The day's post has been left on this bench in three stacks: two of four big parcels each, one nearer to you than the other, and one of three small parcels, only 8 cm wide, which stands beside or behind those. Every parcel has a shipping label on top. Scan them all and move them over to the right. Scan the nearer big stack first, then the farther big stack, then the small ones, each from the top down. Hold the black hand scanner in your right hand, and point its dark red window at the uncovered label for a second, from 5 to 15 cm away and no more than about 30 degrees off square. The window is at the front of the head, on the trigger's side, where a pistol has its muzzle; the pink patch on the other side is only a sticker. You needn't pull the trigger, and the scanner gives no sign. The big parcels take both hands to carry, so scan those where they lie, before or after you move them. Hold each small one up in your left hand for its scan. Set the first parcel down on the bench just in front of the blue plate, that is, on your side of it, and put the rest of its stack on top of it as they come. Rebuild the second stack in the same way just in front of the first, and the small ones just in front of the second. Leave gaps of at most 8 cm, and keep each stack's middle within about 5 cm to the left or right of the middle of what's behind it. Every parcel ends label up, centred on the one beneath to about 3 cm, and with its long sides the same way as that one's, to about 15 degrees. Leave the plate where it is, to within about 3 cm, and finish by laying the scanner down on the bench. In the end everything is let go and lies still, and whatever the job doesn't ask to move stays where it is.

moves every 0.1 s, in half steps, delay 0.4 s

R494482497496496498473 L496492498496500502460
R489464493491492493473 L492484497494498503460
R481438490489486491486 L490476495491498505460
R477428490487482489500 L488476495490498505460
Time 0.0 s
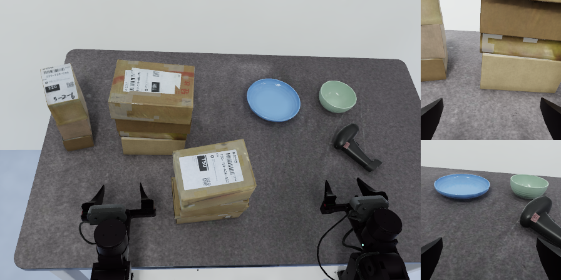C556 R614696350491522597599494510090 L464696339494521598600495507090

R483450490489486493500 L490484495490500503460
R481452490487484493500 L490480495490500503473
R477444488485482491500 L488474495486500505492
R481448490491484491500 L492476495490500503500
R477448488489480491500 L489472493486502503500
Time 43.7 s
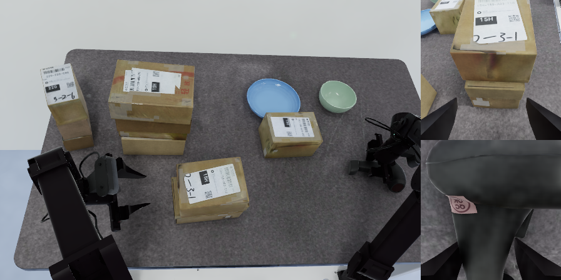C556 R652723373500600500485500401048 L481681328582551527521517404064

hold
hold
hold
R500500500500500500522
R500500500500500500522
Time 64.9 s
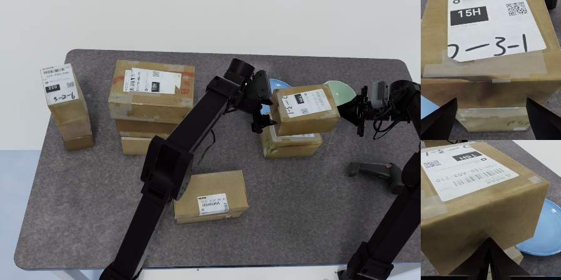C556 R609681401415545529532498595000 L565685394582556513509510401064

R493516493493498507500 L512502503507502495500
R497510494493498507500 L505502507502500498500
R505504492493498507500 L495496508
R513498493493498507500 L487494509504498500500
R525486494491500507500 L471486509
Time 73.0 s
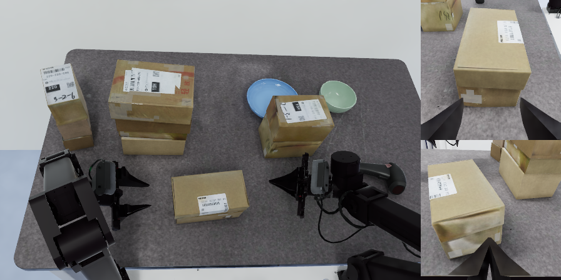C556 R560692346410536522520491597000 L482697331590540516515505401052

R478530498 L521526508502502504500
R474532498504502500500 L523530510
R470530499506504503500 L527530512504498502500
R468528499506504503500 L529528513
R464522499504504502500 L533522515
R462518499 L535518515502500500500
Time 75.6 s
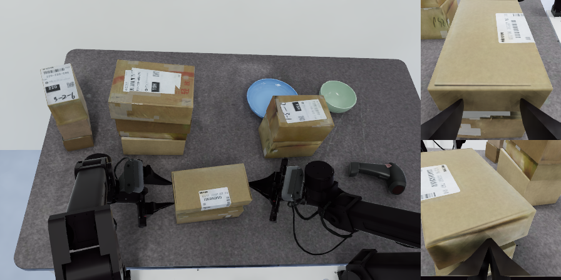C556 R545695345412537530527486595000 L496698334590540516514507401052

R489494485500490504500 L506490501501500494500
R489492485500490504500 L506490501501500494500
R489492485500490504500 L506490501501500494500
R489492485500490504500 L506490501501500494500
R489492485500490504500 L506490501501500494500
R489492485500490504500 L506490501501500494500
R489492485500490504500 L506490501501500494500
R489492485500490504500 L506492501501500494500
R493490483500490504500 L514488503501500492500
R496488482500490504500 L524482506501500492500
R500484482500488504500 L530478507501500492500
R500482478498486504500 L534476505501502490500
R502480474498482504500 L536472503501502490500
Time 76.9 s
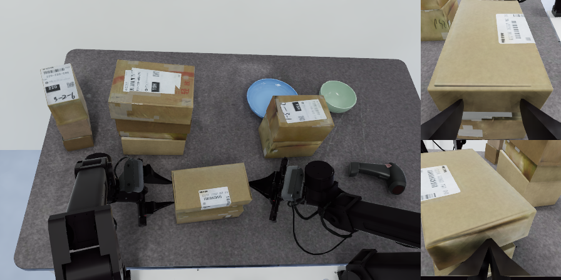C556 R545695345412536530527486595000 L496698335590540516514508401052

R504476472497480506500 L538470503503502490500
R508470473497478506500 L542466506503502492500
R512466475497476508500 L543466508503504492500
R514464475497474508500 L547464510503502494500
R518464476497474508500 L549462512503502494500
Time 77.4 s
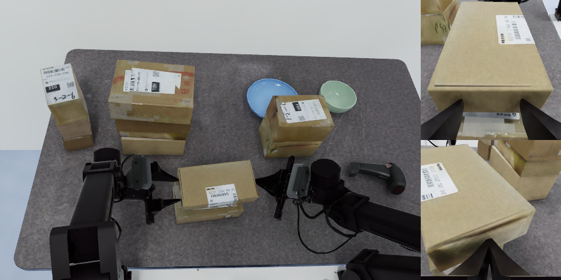C556 R550693347414538534531486594000 L501696336590540517515508401052

R522460480497476506500 L553460517504500496500
R524458482497476506500 L557458519
R527458488495476508500 L560454523506498499500
R527458490495476508500 L560452523506498499500
R527460492493476507500 L560452527506498497500
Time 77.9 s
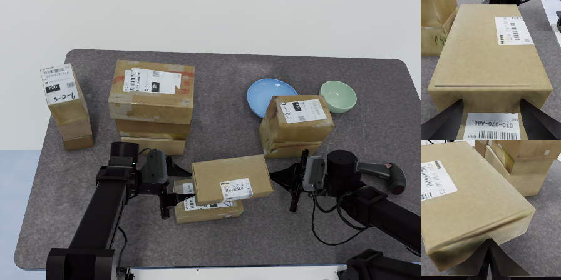C556 R558689349414540533530486594000 L509691337590540517516507402052

R525462492493478507500 L558454527508498497500
R525464494491480507500 L557454531508498497500
R524466498491482507500 L557452535508498497500
R524468502489486507500 L559452539510496495500
R526468504489488507500 L561450542510496495500
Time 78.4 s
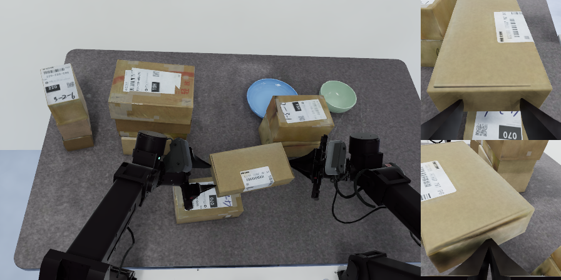C556 R570681356415543531527486595000 L522684341588543519519504402052

R529468511487490507500 L562448548510498495500
R529468517487490507500 L564446552510498495500
R510478501487490509500 L545458538511498493500
R510480503487494507500 L545462540511500493500
R520476518485498507500 L555458553511500493500
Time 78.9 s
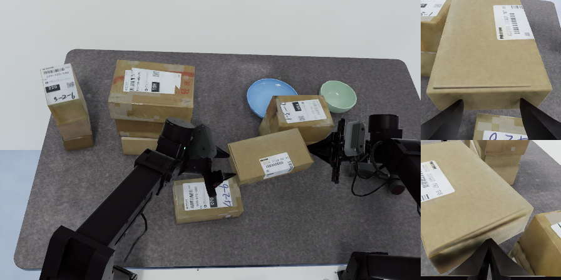C556 R580675363417548529526486596000 L532680347586546520522501403052

R517482514485498507500 L552456549513500493500
R517488514482500504500 L550458549511502493500
R524488524482504500500 L555458559511504493500
R518492520484502503500 L550460553513504493500
R516496520482504500500 L549464555511504493500
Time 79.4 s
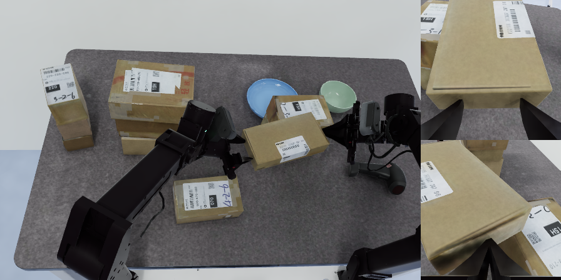C556 R590669374420552530527487595000 L543675357586547520524498403052

R521496530480508500500 L553464563511506493500
R511500515482506502500 L542470546511506491500
R507504511480506504500 L540472544511508491500
R514504523480508502500 L545470556509510491500
R515506529482510502500 L546474564511512489500
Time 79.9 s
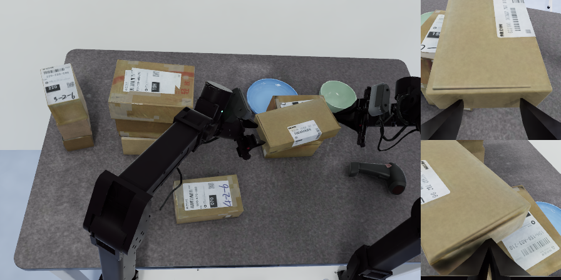C556 R599666385425557533532489594000 L551672368586548518523495403052

R512512525480512502500 L543480560511512489500
R508514521480512502500 L539482556511512489500
R504516520482510502500 L537484554511512491500
R502520518484508505500 L532490551511512491500
R501524516483508507500 L530496547511512491500
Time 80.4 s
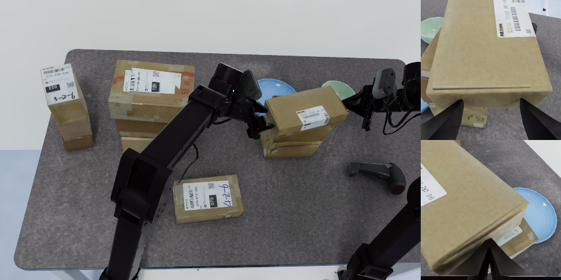C556 R607665395431562538541490591000 L558672380587548513519492402052

R497530508485506507500 L525504536511510491500
R494536503487504507500 L521512530511508493500
R490540495487500507500 L516514520511504493500
R487542489487498507500 L513516511510502495500
R487538487489496507500 L513512509512502495500
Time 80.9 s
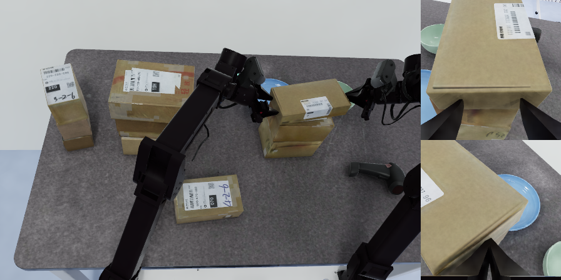C556 R612668404438567542550493586000 L563674392589545508513491401052

R485534487491496507500 L511508511512500497500
R491524487491496507500 L505510512510498499500
R495516490491496507500 L499512512506496503500
R505508490493496507500 L489508513506496503500
R513506491493496507500 L481506512504496504500
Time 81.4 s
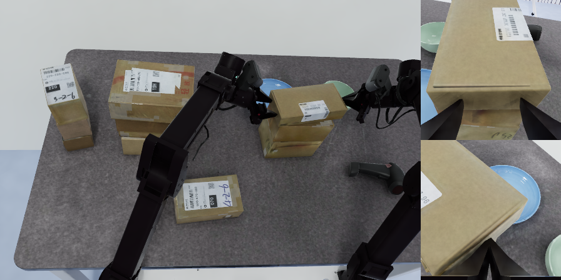C556 R613675405439568542552495585000 L564679394590543505510491401052

R511506491493498507500 L483506515504494504500
R523498492492500503500 L472494518506492505500
R537488493492502501500 L462480519508492503500
R535498491490502499500 L468486521508492505500
R523516488488504497500 L478500524508490505500
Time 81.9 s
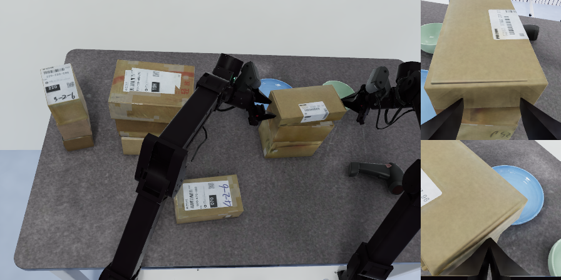C556 R613676405437567540550496586000 L563679393590543504509491401052

R513524489488502497500 L488512523505490507500
R513522489488502497500 L490510525508492505500
R515520489490504497500 L490506525508492505500
R515520489490504497500 L490508525508490505500
R513516493492504495500 L490510523506492505500
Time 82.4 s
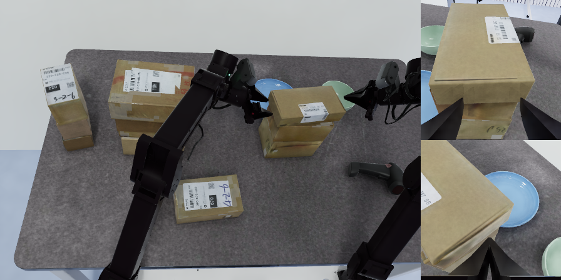C556 R616672406434564539549497587000 L559676392591542503508490401052

R508510497494502495500 L493506515504494504500
R506508499 L495502508
R504504498 L498504502
hold
hold
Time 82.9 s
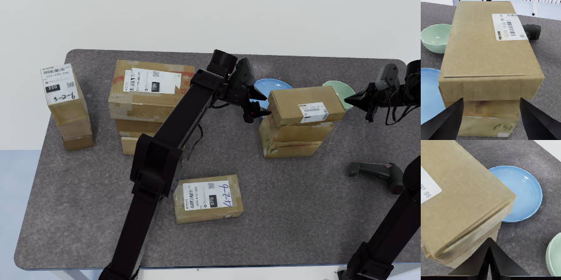C556 R618674405435566538550500587000 L559676394590543507511493401052

hold
hold
R514476503 L486474499
R526452504 L474450496
R518464498 L478458496
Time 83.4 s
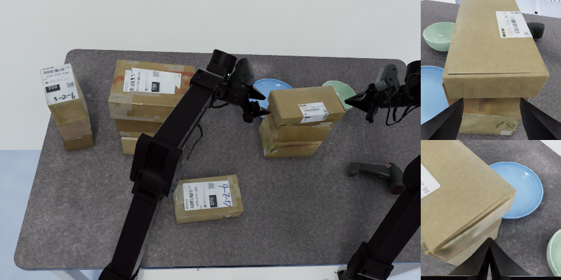C556 R618674405436567537550500586000 L558677395589544508512494401052

R503492492 L490482495
R494504497 L501502494
R496502500 L503504494
R496500500 L504502496
R496500500 L504502496
R496498502 L502502496
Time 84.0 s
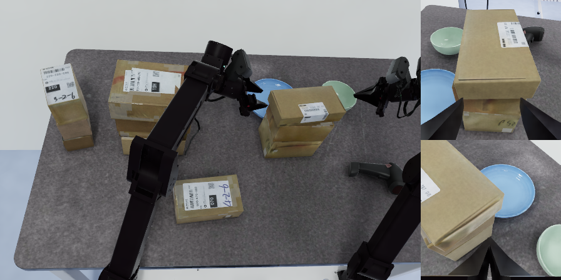C556 R622668405437568538551499586000 L554670395589544510513495401052

R496498502 L502500496
hold
hold
hold
hold
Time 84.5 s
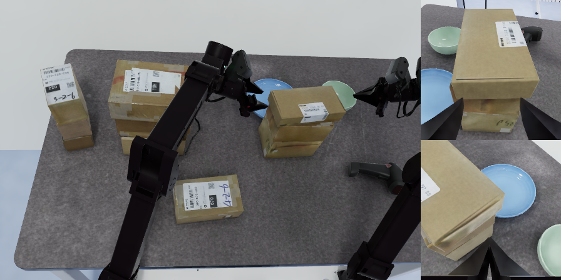C556 R622668405436568537550500586000 L555671394589544508512494401052

R507506495498500496540 L494492475502504504512
R515512489497500492540 L488484451503508506512
R522516484495498486540 L482476434509510509507
R528518482495498484540 L480476430511512511500
R528518482495498484527 L480482430511512513500
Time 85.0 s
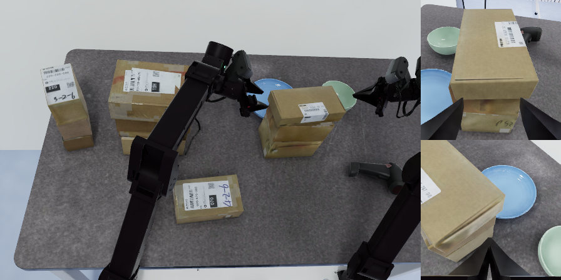C556 R622668405436567537550500587006 L555671394589544508512494401055

R521510488497500488512 L486494459507508509500
R522514484497498486500 L480496458507508509500
R526520478495498484500 L473500445507510509500
R532524475494496479500 L468492431509512511500
R526516482495498484500 L478490454507508507500
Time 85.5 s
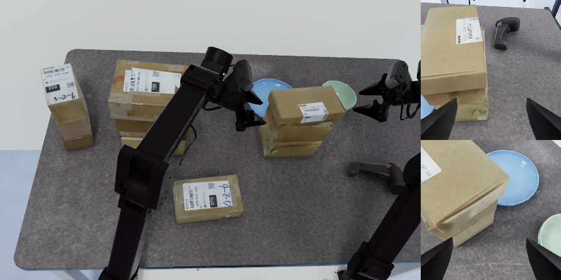C556 R625671403440573534548499588070 L551666379587550502503498400064

R524516480495496484500 L474500455505510507500
R526520476496496482500 L467508445505512509500
R531526473494496479500 L460504434507514509500
R524516482495496486500 L472498457508510505500
R524516482495496486500 L467506461506508505500
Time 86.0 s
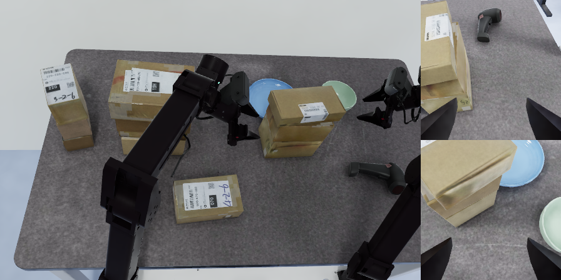C556 R629675399448580530545496589072 L546665366584554497494503400064

R528522478495494484500 L456516450503510506500
R530528475494494479500 L449514439506512505500
R524518482495496484500 L466506459506508503500
R524516482495496484500 L465512465504506500500
R526522478496494482500 L456520458502508500500
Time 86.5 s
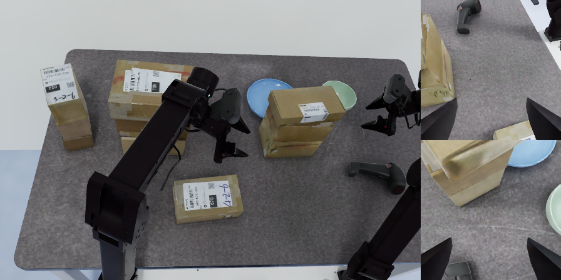C556 R633679396455585525542495591072 L539667354581558492486506401064

R530526475494494479500 L446524451502508500500
R524516482497496486500 L465512465502506500500
R524516482495494486500 L462516471
R526520478495494484500 L453526468500502496500
R531526473494492479500 L443534465
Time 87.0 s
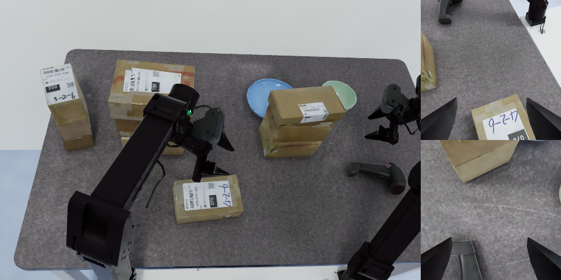C556 R638686390465592518536495593072 L527672342579561488479508403064

R526516482495496484500 L462520475
R526516482495494486500 L462522479503498494500
R526522476493494483500 L454532478501492492500
R531526473494492481500 L444540479501490492500
R524514482497494486500 L463522487503496494500
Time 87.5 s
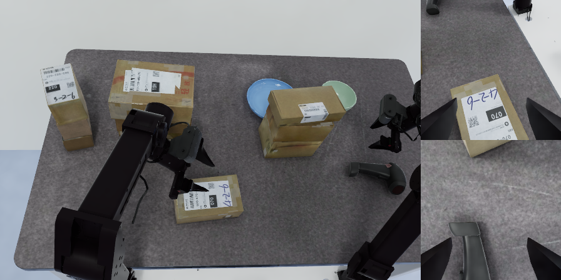C556 R642691386474596513531496595072 L517678335579560487477508403064

R524514482495496484500 L465524491503492494500
R526520478494494481500 L455534490501486490500
R528524474492492481500 L445544491499484490500
R522516482495494486500 L465526493501490492500
R522514482495494486500 L466528495503490492500
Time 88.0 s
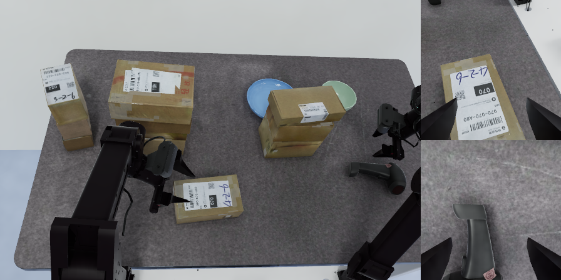C556 R646696382482598508526497597072 L507686332581557491483510402064

R524516480495494484500 L458536500503484490500
R526518478493494483500 L452544502501482490500
R522512484495496486500 L466530501503488492500
R515504489499498492500 L474522502505490492500
R511498493 L478520502503490492500
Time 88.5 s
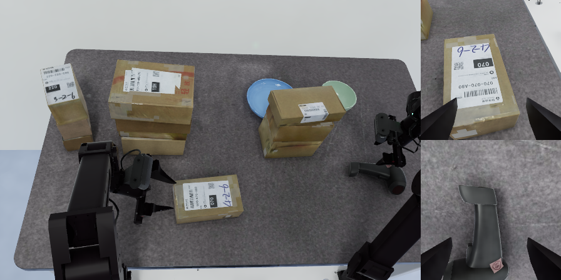C556 R649701378491600503521499598072 L497695331585552501494511401064

R509496495 L480518502503492494500
R507496495 L484514501503494494500
R507496495 L488510501501494494500
R507496495 L490508499498496496500
R504498496 L490506499498496496500
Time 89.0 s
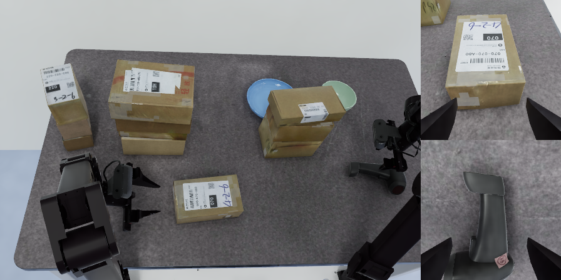C556 R652704376498600500518501598072 L487704332588546512507512401064

R502500496 L490506497498496496500
L492506497500496496500
L494504497500496496500
L496500498
L500496496
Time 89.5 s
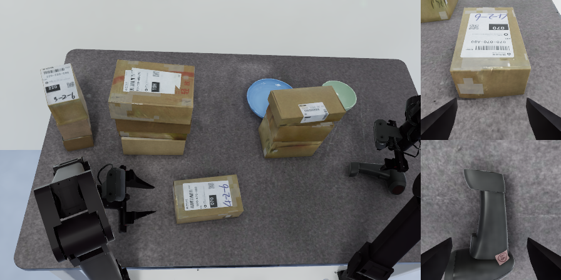C556 R653704375499600500518500598072 L484708333588544516512513401064

L502496496
L502496496
L502496496
L503494494
L503496494
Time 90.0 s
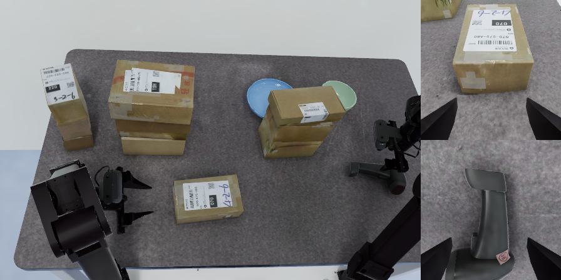C556 R653704375499600500518500598072 L483709334589543518513514402064

L500498496
hold
hold
hold
hold
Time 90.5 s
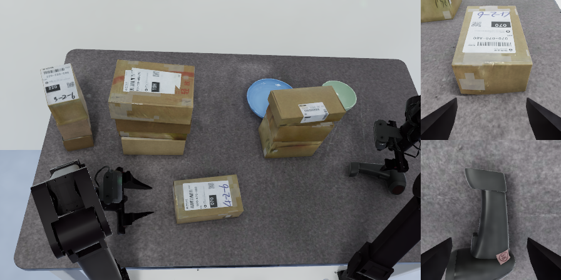C556 R653704375499600500518500598072 L483709333589542518514513402064

R502518504
R503538508
R503556510
R503560508
R501552508
R501532508
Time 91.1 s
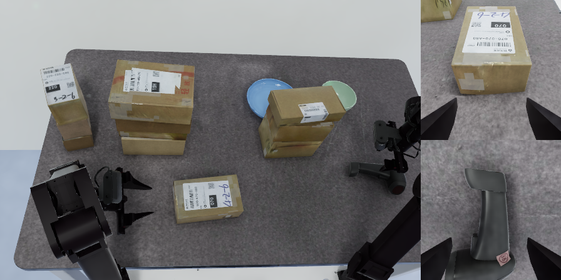C556 R653705375499600500518500598072 L483709333589542518514513402064

R501526506
R500526504
R500530502
R500526502
R500522504
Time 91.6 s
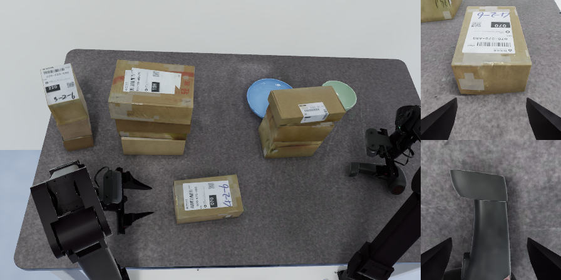C556 R653716376499600500518501598072 L483709333589542518514513402064

R498520502
R498520502
R498520502
R498516502
R498510502
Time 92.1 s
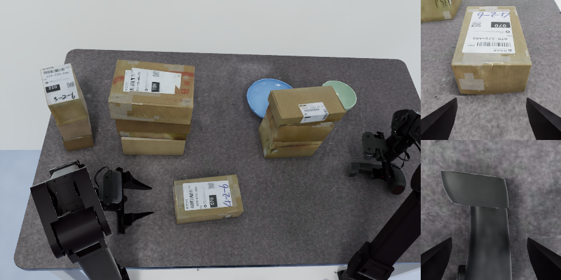C556 R653721376499600500518500598072 L483709333589542518514513402064

R498506502
R498504502
R498504502
R498504502
hold
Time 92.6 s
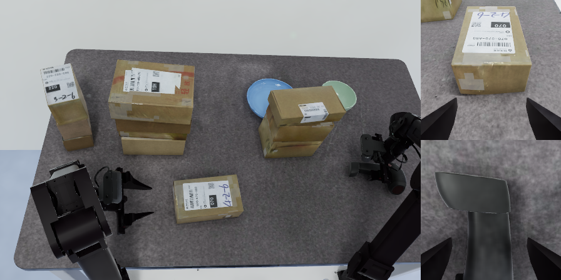C556 R653724376499600500518500598072 L483709333589542518514513402064

hold
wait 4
R500500500500502500460
R500500500500502500460
R500500500500500500460
R500500500500500500460
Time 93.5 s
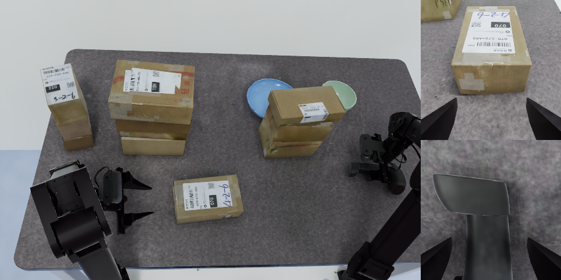C556 R653724376499600500518500598072 L483709333589542518514513402064

R500500500500500500460
R500500500500500500460
R500474500
R500448500
R490412497506498497490
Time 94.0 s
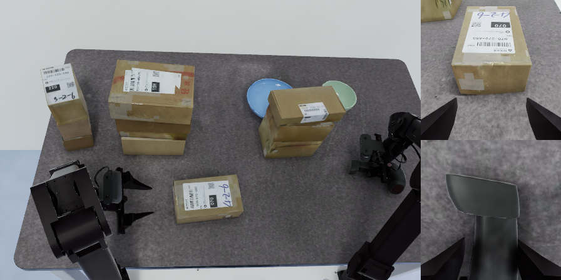C556 R653724376499600500519501598047 L483709333589542518514513402064

R480388494512496495490
R461384492521490492490
R449394491529488491490
R440408493533484489490
R442418499537484489490
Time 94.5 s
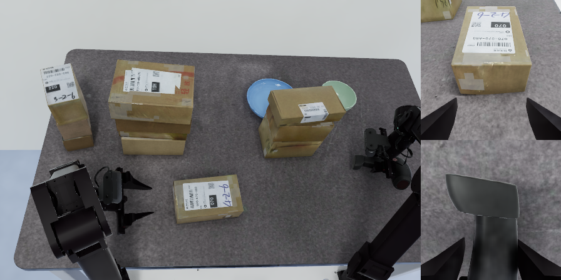C556 R652713377500600502518498598047 L483709333589542518514513402064

R441426507539484489490
R443428511539484491490
R445432513541482492490
R445432513541482492490
R442432517543482494490
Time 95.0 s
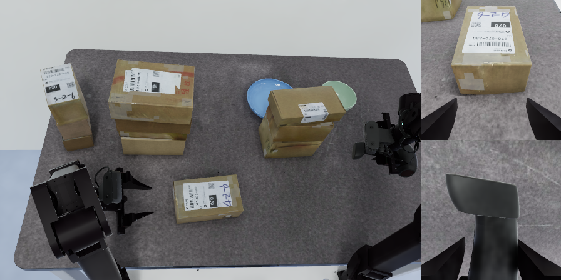C556 R640692374505597523506476597047 L483709333589542518514513402064

R442432521543484496490
R442434523545484496490
R442432523544484498490
R442430525544484500490
R439430527546484502490
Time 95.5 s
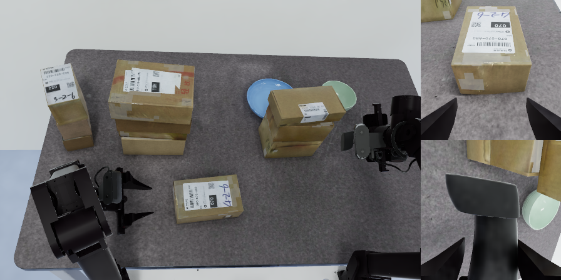C556 R624677375504586551488449585047 L483709333589542518514513402064

R437430529548484504490
R435426528548484504490
R435422530550486506490
R435420530549486508490
R433420532549486510490
